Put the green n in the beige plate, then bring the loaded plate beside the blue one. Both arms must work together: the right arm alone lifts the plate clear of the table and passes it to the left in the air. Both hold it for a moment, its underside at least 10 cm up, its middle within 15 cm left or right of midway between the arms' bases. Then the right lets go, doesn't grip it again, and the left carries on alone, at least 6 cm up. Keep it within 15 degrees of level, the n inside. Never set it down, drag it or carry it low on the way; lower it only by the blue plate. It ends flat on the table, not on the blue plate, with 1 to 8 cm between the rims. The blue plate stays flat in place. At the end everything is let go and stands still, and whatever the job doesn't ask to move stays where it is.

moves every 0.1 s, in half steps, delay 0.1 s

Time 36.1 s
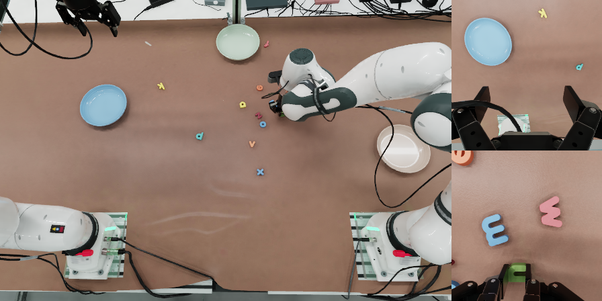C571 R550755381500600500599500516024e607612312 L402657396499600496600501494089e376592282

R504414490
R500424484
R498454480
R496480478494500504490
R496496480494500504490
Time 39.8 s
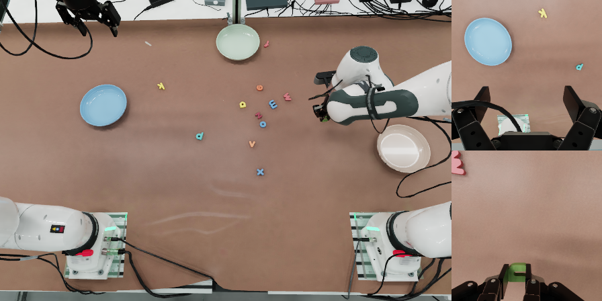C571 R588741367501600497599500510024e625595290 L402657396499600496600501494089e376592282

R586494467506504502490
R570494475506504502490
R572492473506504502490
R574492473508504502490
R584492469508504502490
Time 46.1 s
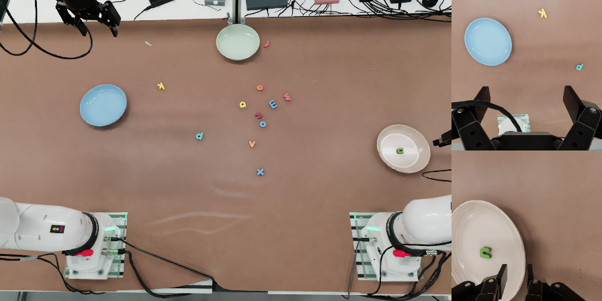C571 R689743340457590501590543498028e651596289 L402657396499600496600501494089e376592282

R518502492500498512500
R512502492500498508500
R504502492500498506500
R500498492500498506500
R498496494500498506500
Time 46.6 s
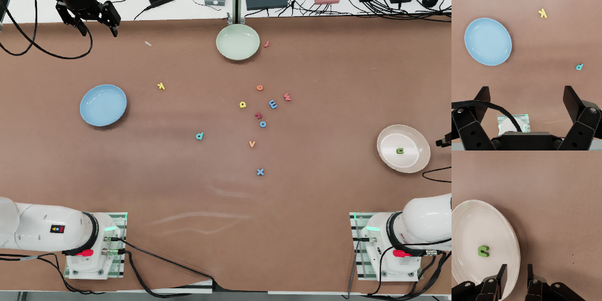C571 R692744340454589501589546498028e653597293 L402657396499600496600501494089e376592282

R498496494500498506500
R502498494
R502500496
hold
hold
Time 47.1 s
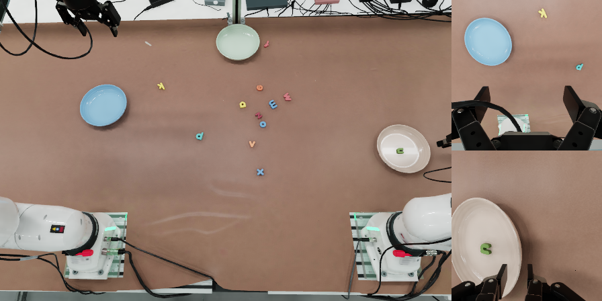C571 R692743339452588501588548499028e653597293 L402657396499600496600501494089e376592282

hold
hold
hold
hold
hold
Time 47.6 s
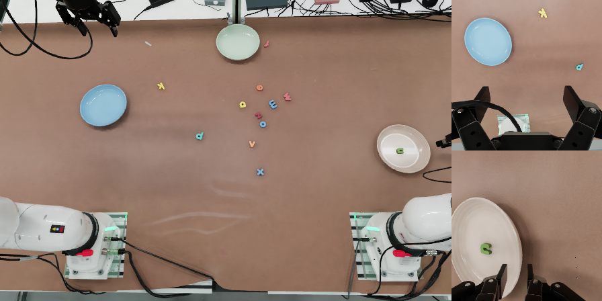C571 R692743339452588500588548499028e653598294 L402657396499600496600501494089e376592282

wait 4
R494520500
R486540502
R480554500
R478564494
R480560490
R484550488
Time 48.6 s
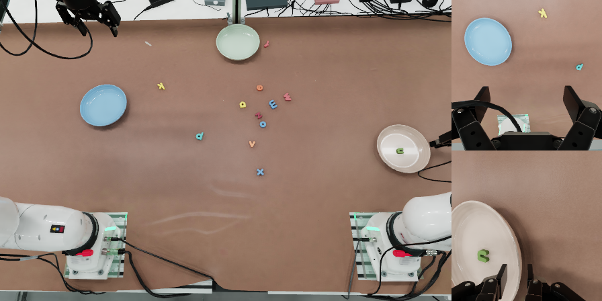C571 R688749341451587501587549498028e654600298 L402657396499600496600501494089e376592282

R490532490
R496516490
R500506492
R500502494
R500502494
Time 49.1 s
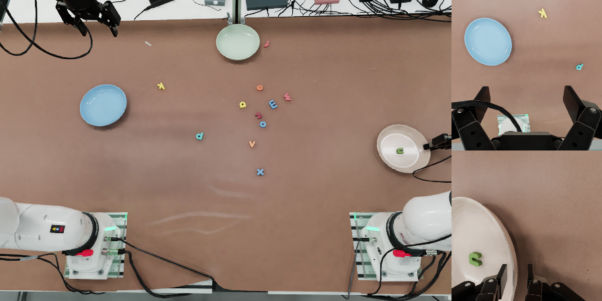C571 R687754340451587500587549498028e654602302 L402657396499600496600501494089e376592282

R500502494
R498500494
R496500494
R494496498502500500472
R496494500502500500472
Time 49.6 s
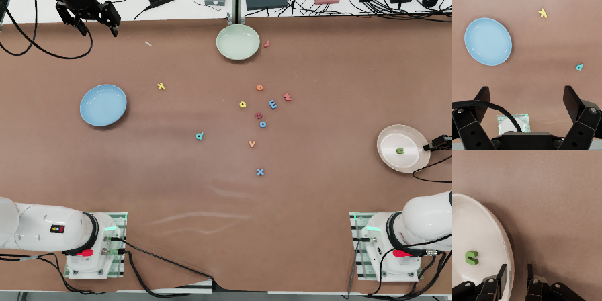C571 R687755339452588500588548498027e654602302 L402657396499600496600501494089e376592282

R496492502502500500475
R498492502502502500492
R498492502502502500495
R498494502500500500495
R498494502500500500495
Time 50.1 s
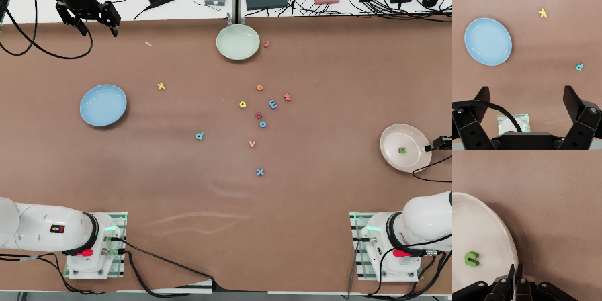C571 R687755339452588501588548499005e654602301 L402657396499600496600501494089e376592282

hold
hold
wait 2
R500482498
R500464498
R500430498
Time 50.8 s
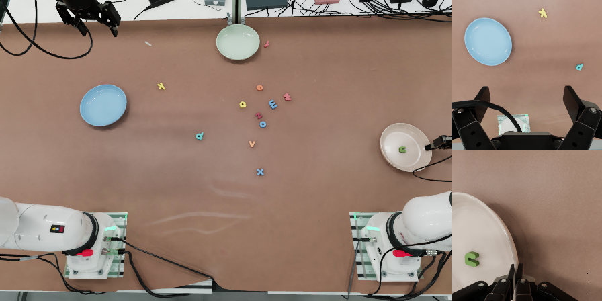C571 R687753340452588501588548499005e654601299 L402657396499600496600501494089e376592282

R498400496
R496380494
R492374494
R490394492
R490418490
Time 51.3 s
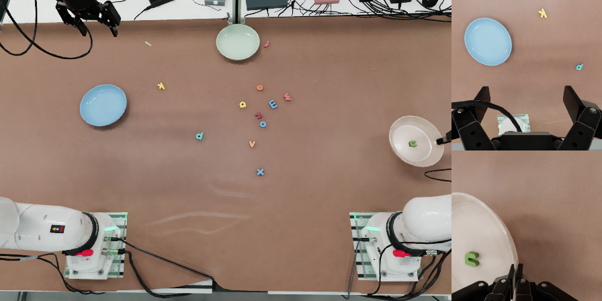C571 R688737341453588501588547500005e651595287 L402657396499600496600501494089e376592282

R492454488
R494480488
R498496488494500502495
R500502490492500502495
R502502492492500500495
